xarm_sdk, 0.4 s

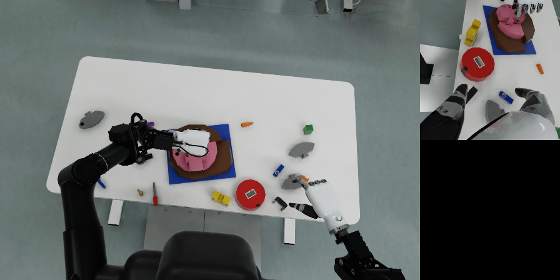R 297 -282 177, 26 64 -72, 94 0 34, 61, tips 20 115 191, 21 191 203, -4 127 155, -24 136 149, -45 144 144. L 450 48 71, 0 0 -100, 20 -98 0, 46, tips 7 99 201, 6 178 215, 23 124 157, 41 135 149, 59 146 140. Camera 66 -23 1223, 34 1 -94, 9 -100 2
right.set_servo_cartesian([297.4, -282.1, 177.0, 154.9, -37.0, 105.6])
right.set_gripper_position(542)
right.move_thumb(19.5, 115.3, 190.9)
right.move_index(21.4, 190.8, 202.9)
right.move_middle(-4.2, 127.2, 155.0)
right.move_ring(-24.5, 135.7, 148.8)
right.move_little(-44.7, 144.4, 143.8)
left.set_servo_cartesian([449.8, 47.7, 70.6, -179.9, 0.0, 11.8])
left.set_gripper_position(407)
left.move_thumb(6.9, 99.1, 201.0)
left.move_index(5.9, 178.1, 214.9)
left.move_middle(22.6, 124.0, 157.2)
left.move_ring(40.7, 135.4, 148.8)
left.move_little(58.7, 145.7, 140.1)

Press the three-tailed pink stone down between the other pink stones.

right.set_servo_cartesian([297.5, -281.9, 177.2, 154.9, -37.0, 105.6])
right.set_gripper_position(573)
right.move_thumb(19.3, 115.6, 190.8)
right.move_index(21.2, 190.2, 203.1)
left.set_servo_cartesian([449.8, 48.2, 63.3, -179.8, 0.0, 11.7])
left.set_gripper_position(0)
left.move_thumb(6.8, 99.0, 201.0)
